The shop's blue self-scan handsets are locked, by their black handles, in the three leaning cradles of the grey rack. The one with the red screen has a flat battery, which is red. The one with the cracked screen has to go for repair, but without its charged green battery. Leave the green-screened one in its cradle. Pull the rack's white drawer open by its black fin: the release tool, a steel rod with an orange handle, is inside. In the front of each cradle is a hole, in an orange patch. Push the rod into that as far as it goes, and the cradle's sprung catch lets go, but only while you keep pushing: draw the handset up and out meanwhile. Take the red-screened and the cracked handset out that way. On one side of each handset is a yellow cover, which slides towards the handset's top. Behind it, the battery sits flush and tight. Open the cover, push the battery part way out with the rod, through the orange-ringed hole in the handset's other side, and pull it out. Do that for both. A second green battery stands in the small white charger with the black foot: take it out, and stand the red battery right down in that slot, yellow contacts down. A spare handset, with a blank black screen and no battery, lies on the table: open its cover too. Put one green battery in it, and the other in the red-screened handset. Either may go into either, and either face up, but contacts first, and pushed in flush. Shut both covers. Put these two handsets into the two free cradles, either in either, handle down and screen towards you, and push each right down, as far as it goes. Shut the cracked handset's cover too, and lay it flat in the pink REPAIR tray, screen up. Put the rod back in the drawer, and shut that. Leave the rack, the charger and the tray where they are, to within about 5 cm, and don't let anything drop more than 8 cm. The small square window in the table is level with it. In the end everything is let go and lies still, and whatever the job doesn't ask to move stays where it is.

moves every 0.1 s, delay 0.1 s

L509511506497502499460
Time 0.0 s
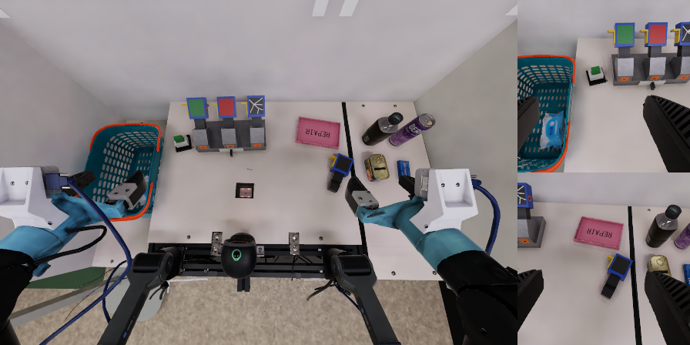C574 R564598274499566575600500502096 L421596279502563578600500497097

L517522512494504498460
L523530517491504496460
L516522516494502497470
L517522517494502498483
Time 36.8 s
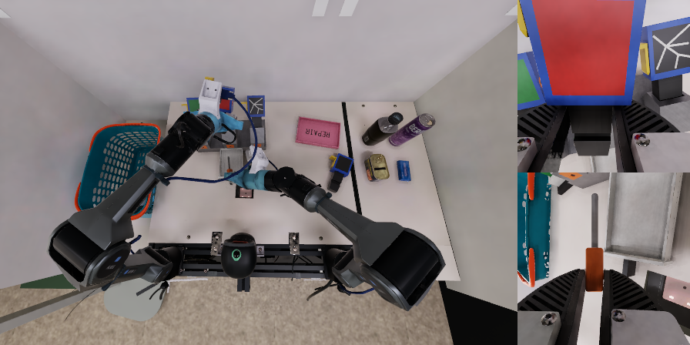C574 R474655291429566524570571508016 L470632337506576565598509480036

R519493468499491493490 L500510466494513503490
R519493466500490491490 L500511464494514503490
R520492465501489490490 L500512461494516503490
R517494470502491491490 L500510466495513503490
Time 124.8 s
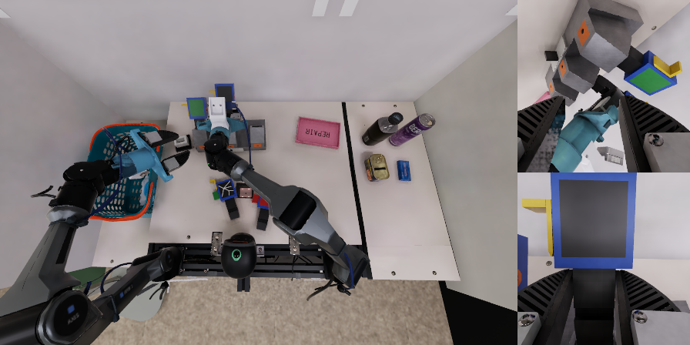C574 R472644353498546589600501501036 L438635314553561559448468579049

R500494498503499499490 L487502506499493499500
R500494498503499499490 L488502505499495500500
R500492499503499498490 L489502505499495500500
R499490500504499498490 L489502505499496500500
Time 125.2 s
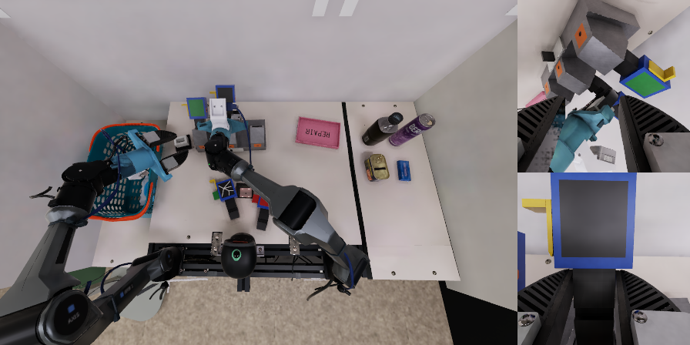C574 R472645353498546589600502501036 L437635314552561560445470578049

R499490500504499498490 L489502505500496500500
R500490500503499498490 L491501504
R500490500503499498490 L494501503
R500491500503499498490 L497500502
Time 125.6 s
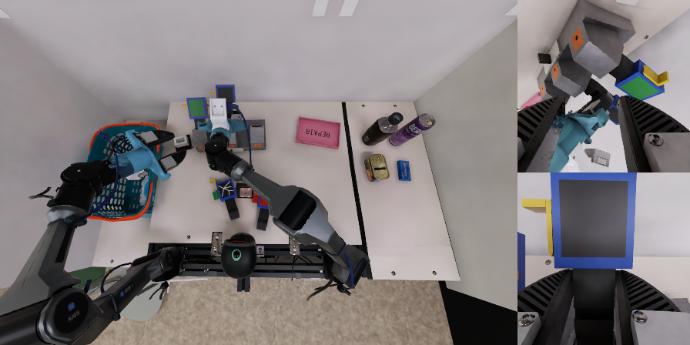C574 R472645353499546589600502501036 L435636315550561561442471576049

R500492500503499498490
R500495500
R499497500
hold
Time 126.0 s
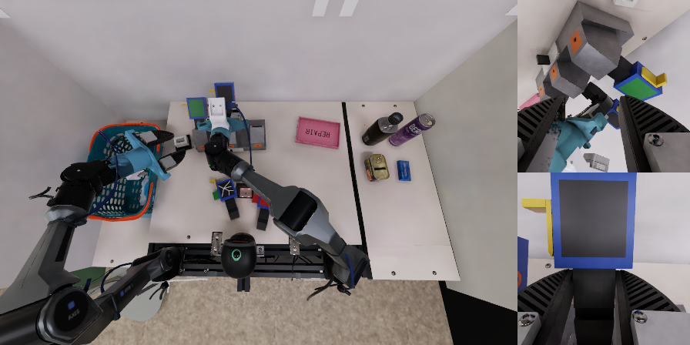C574 R472643353498543590600499502036 L435636315550561562442470576049

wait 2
R499500499
hold
R500503497497500500490
R501507496495500500490
R501510495493500500490
R502511495492500500490
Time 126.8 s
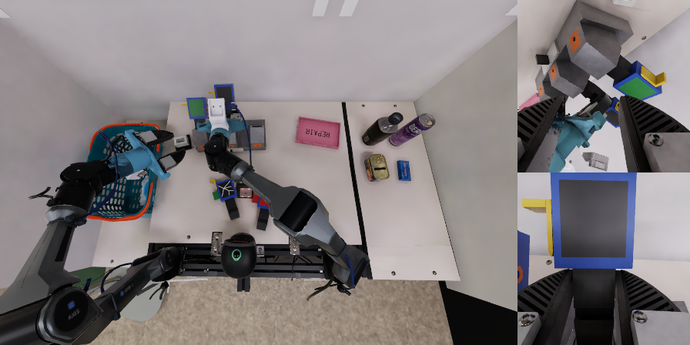C574 R472645352498547588600499503036 L435636315550561562442470576049

R501511493492500500490
R500511491493500500490
R500511491493500500490
R500510491494500500490
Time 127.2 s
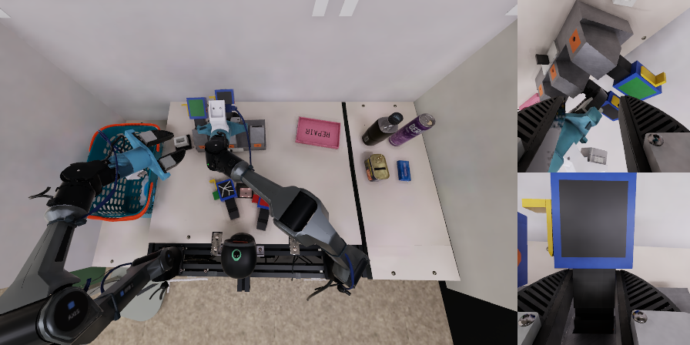C574 R471648350497552585600500503036 L435636315550561562442470576049

R501509492494501499490
R501510492496501500490
R500510491497501500490
R500509493
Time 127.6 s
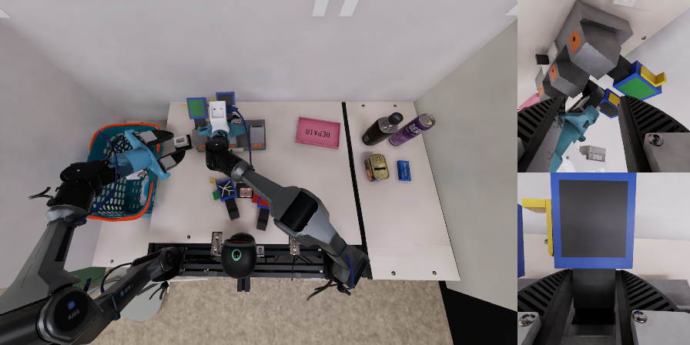C574 R472650348498556583600500503036 L435636315550561562442470576049

R500509492
R500510491
R500510492
R499508494
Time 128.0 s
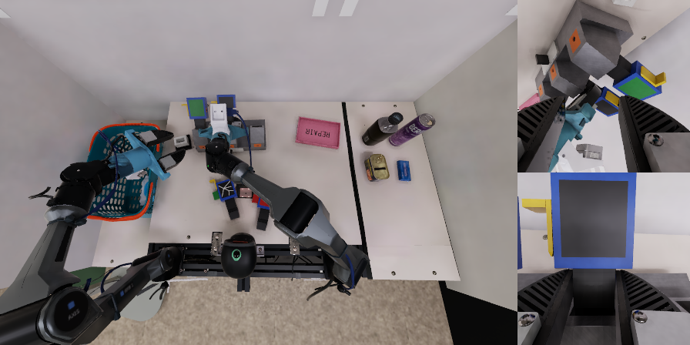C574 R472651347499556583600500502036 L435636315550561562442470576049

R500506496
R500506496
R500505496
R499505497
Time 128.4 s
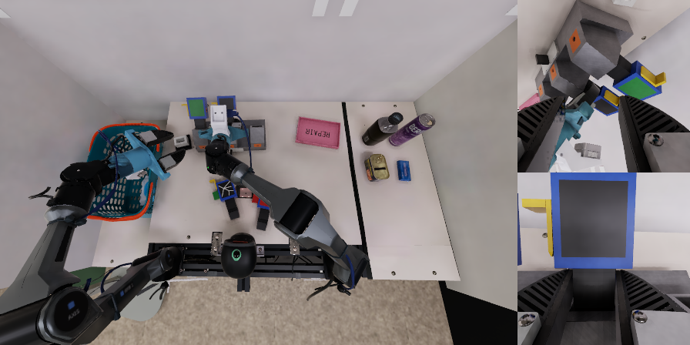C574 R472652346499557582600500502036 L435636315550561562442470576049

R499504498
R500503498
R500503499
R500503499
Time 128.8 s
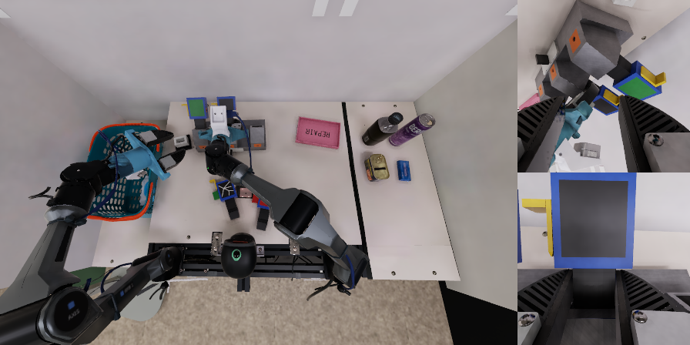C574 R472652346499557582600500502036 L435636315550561562442470576049

R500503499
R500503499
R500503499
R500502499
R500502499
R500502499
R500502499
R500502499
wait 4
R501499501
R502498502
R502498502499500500525
R502498502499500500525
R502497502500500500521
R502498503500500500505
R503498504
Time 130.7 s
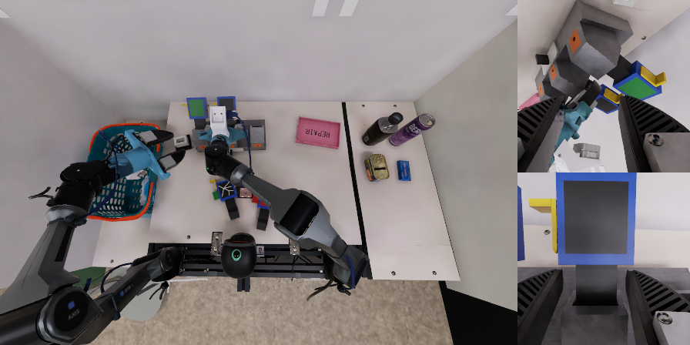C574 R471652345498557582600500502059 L435636315550561562442470576049

R504498505
R503498504
R502485484507500500500
R503472465514501501500
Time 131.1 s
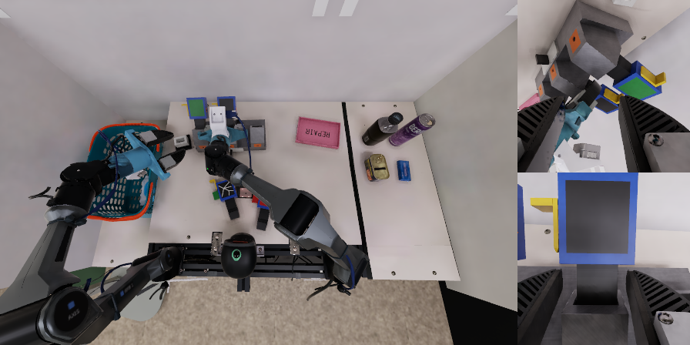C574 R472652345498557582600499503060 L435636315550561562442470576049

R507474456508502504508
R508481455499502506508
R512490464493503505505
R519501468490505503500
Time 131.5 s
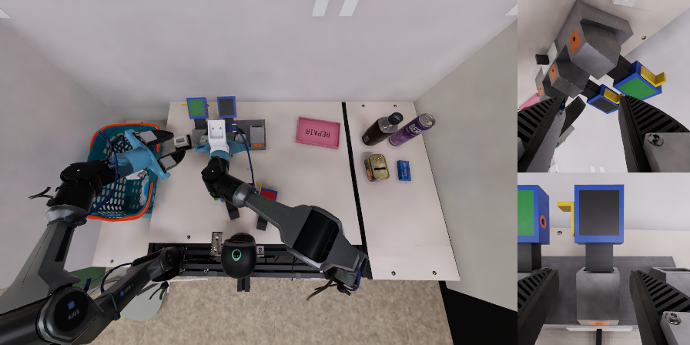C574 R472643331496552585600504503067 L435636315550561562442470576049

R521512465487504501500
R521517463486503500500
R519518460486502500500
R519517459486503500500
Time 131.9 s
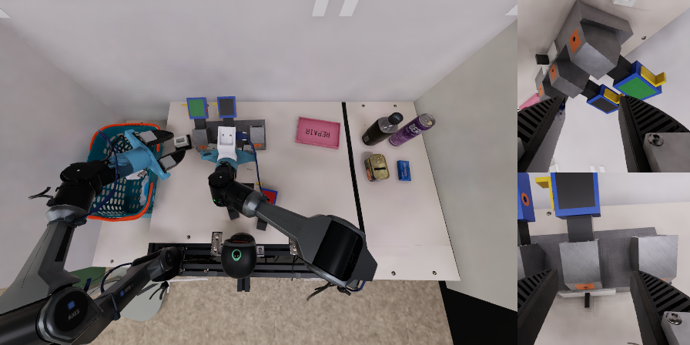C574 R479645320497563578600507497067 L435636315550561562442470576049

R518516460486503500500
R519516460486503500500
R519517459486502500500
R519517460486502500500
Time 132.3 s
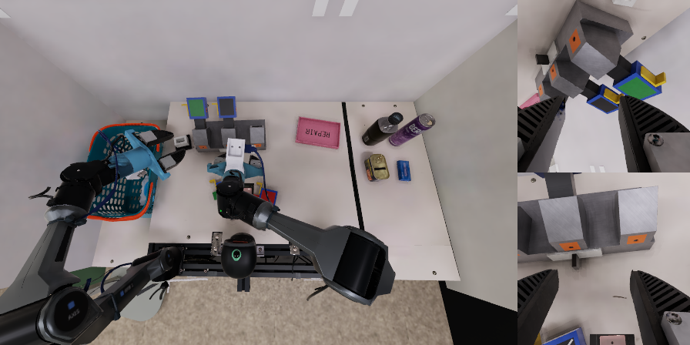C574 R485649305498575566599509493067 L435636315550561562442470576049

R519516460486503500500
R520516459485503499500
R519516459485503499500
R520516459485503499500
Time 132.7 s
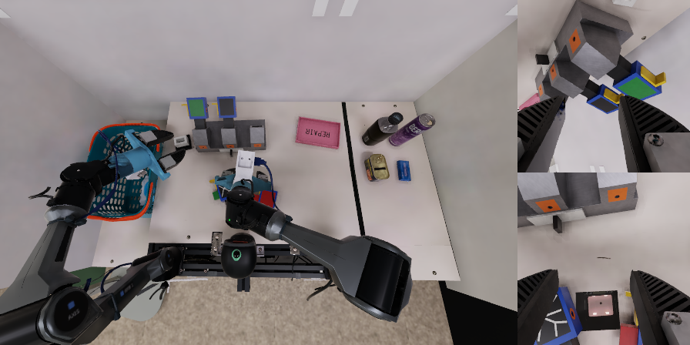C574 R490653292498584554599509489067 L435636315550561562442470576049

R520517458485503499500
R520517459485503499500
R519516458485503499500
R518515460486503499500
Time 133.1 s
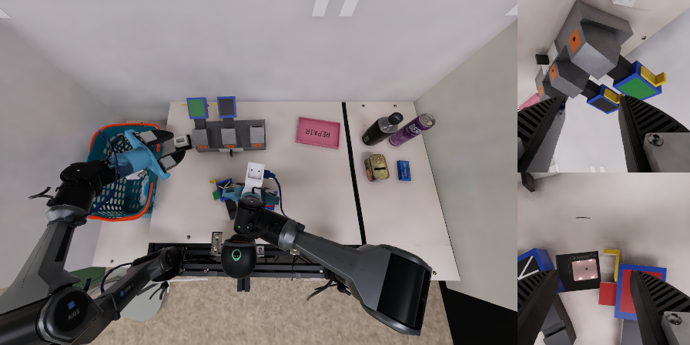C574 R495656281499591542598508484067 L435636315550561562442470576049

R517513464487502499500
R514511471489502499500
R512512477490502498500
R510513481491503497500
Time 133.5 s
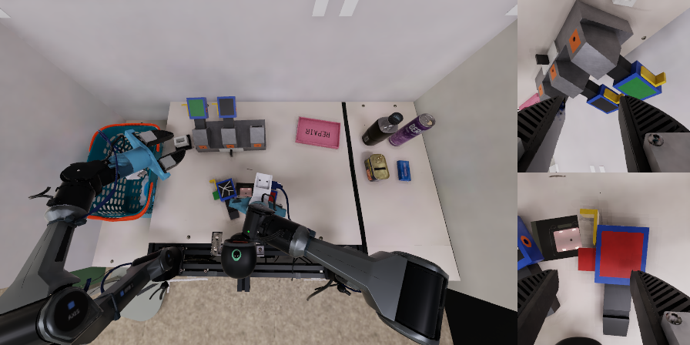C574 R499659270499595530598507481067 L435636315550561562442470576049

R510514484492503497500
R509513487494502497500
R509512489494502497500
R508510490495502497500
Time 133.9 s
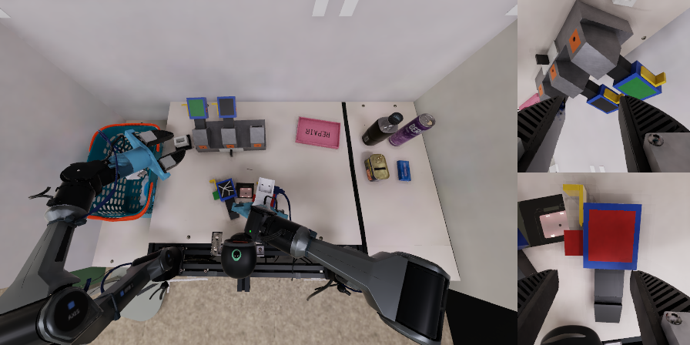C574 R501662265500597522598504478067 L435636315550561562442470576049

R507510491495502497500
R508511492495502497500
R508510492495502497500
R507509495496502497500
